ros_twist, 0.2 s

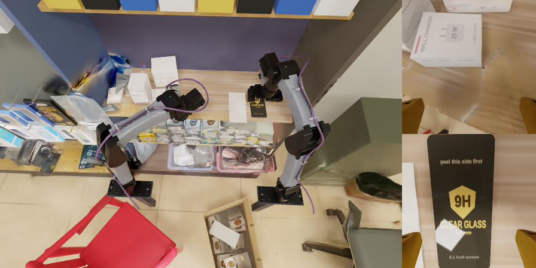R 375 -242 742, 23 1 -97, 4 -100 0, 88. L 315 158 745, 64 32 -70, 33 -93 -13, 90. Camera -187 8 1464, 46 2 -89, 5 -100 0

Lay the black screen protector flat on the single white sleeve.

right_twist: {linear: {x: 0.000, y: 0.000, z: 0.000}, angular: {x: 0.00, y: 0.00, z: 0.00}}
right_gripper: {position: 0.088}
left_twist: {linear: {x: 0.028, y: 0.020, z: 0.002}, angular: {x: 0.01, y: -0.03, z: 0.10}}
left_gripper: {position: 0.090}
